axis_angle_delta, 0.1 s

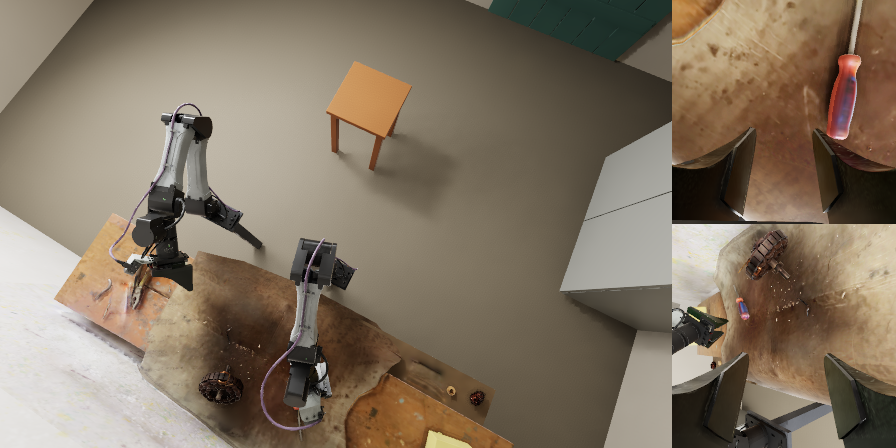R 243 -94 280, 80 42 -42, -4 -67 -74, 69. L 335 370 159, 47 41 -78, 66 -75 0, 53. Camera 99 328 1278, -21 -11 -97, -45 89 0

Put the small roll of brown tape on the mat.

right position: 0.1 0.0 -0.2; rotation: -0.10 0.96 -0.26 0.5; gripper: 6.9
left position: -4.3 5.9 -0.3; rotation: 0.33 -0.24 -0.91 5.5; gripper: 5.4
